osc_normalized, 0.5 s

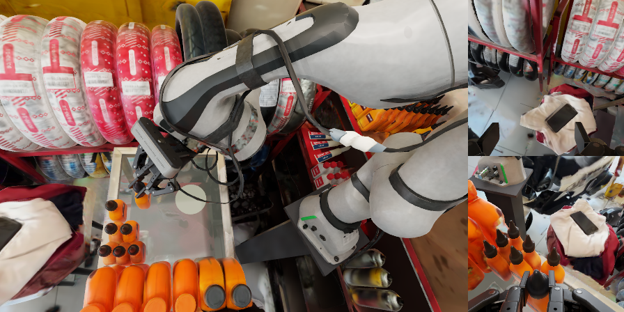R 263 17 352, -12 71 -69, 97 23 7, 26. L 347 548 569, 46 -2 -89, 1 -100 3, 90. Camera 57 6 876, 33 -40 -86, -46 -86 23

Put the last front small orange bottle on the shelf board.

[0.007, -0.008, 0.011, -0.003, -0.002, -0.011, 1.00, 0.000, 0.000, 0.000, 0.000, 0.000, 0.000, -1.00]
